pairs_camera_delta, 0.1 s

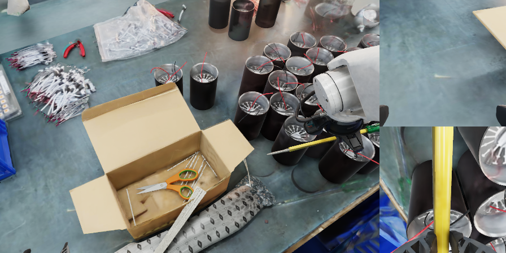R 382 23 684, 39 39 83, -20 -84 49, 11. L -335 294 638, -12 -30 95, 99 -12 8, 82. Camera 828, 0 -56 -83

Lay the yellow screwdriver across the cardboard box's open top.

R: position x=-83 y=-51 z=+21 rotation rx=+3.5 ry=+0.3 rz=-6.2 grip=-11
